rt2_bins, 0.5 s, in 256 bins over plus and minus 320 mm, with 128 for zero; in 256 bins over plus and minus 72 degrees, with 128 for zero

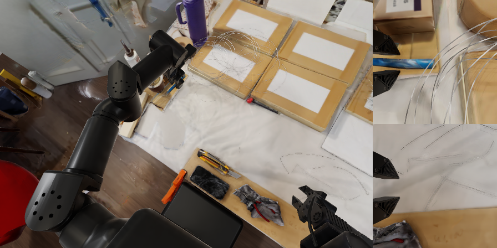R 362 -257 117, 27 13 -95, -96 9 -26, 29. L 542 437 16, 3 23 -97, -12 -96 -24, 26. Camera 216 -26 915, 18 30 -94, 55 -82 -16

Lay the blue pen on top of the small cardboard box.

0 128 128 128 128 128 128 180 128 128 129 128 128 128 255
